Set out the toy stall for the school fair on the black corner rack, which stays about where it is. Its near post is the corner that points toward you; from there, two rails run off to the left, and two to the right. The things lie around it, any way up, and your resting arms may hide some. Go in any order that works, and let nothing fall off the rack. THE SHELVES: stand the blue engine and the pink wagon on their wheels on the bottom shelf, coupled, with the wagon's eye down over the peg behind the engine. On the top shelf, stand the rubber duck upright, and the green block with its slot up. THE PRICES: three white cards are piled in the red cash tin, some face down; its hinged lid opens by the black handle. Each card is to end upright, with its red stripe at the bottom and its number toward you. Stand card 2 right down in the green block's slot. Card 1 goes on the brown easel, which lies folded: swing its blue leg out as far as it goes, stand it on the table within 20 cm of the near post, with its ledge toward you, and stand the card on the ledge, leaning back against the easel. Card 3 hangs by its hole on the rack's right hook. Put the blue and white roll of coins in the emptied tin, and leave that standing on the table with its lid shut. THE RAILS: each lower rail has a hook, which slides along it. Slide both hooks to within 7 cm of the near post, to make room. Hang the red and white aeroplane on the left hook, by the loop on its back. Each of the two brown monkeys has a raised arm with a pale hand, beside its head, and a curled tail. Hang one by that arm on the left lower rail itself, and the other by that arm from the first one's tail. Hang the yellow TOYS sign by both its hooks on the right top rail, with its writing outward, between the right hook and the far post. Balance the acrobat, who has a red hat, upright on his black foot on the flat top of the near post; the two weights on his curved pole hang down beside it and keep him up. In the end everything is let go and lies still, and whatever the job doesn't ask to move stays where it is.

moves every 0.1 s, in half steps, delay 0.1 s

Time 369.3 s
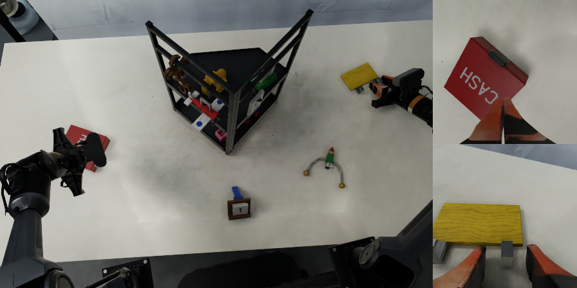C572 R629714374462553576589499545042 L415690303489594532527534410000

hold
hold
hold
R500500500500502500460
R499500498500502500460
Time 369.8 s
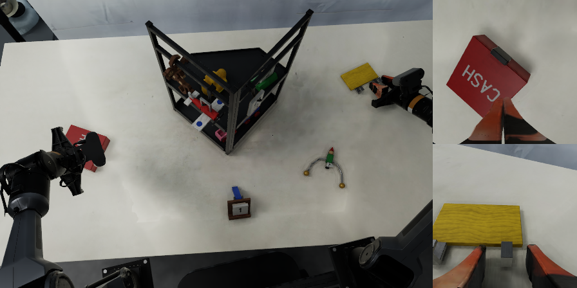C572 R630714374462553576589499545027 L415690303488594532527534410000

R499500498500500500473
R499500496498500501491
R499500496500500500491
R499500496500500500491
hold
hold
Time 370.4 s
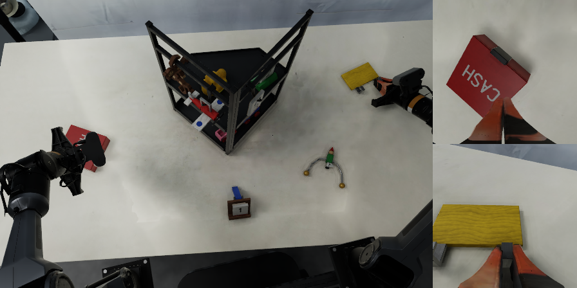C572 R630713374463553577590500544010 L415690303488594532527534410000

hold
hold
hold
R500488500 L530494502506506498514
R500476500 L560490505512514498506
R500474500 L560492505512514498500
